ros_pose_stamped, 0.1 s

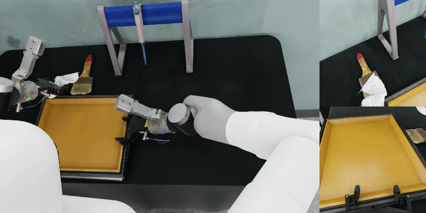R 399 65 61, 12 85 -52, 99 -14 0, 69. L 515 285 147, 66 -12 -74, -34 -93 -15, 40. Camera 11 -208 875, 50 17 -85, 9 -99 -14
right_pose: {position: {x: 0.3985, y: 0.0650, z: 0.0611}, orientation: {x: -0.659, y: -0.569, z: -0.372, w: 0.322}}
right_gripper: {position: 0.0686}
left_pose: {position: {x: 0.5154, y: 0.2848, z: 0.1470}, orientation: {x: -0.912, y: 0.191, z: -0.362, w: 0.009}}
left_gripper: {position: 0.0402}

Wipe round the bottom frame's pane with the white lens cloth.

right_pose: {position: {x: 0.3963, y: 0.0634, z: 0.0572}, orientation: {x: -0.661, y: -0.570, z: -0.367, w: 0.321}}
right_gripper: {position: 0.0690}
left_pose: {position: {x: 0.5027, y: 0.2556, z: 0.1457}, orientation: {x: -0.910, y: 0.202, z: -0.362, w: 0.004}}
left_gripper: {position: 0.0333}
